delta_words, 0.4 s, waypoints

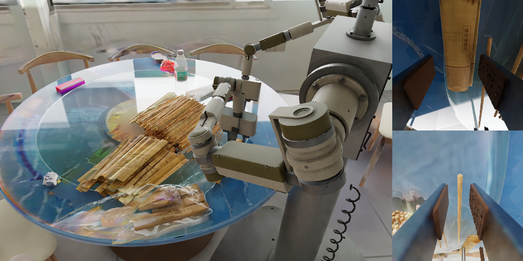R 206 885 1323, -12 93 -34, 94 0 -34, 23. L 168 874 1086, 5 99 13, -91 -1 42, 51. Camera 938, 0 60 80, 100 0 0

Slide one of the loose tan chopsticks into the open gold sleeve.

R down 9 tipaway 0 L left 1 down 8 tipaway 0 close 2
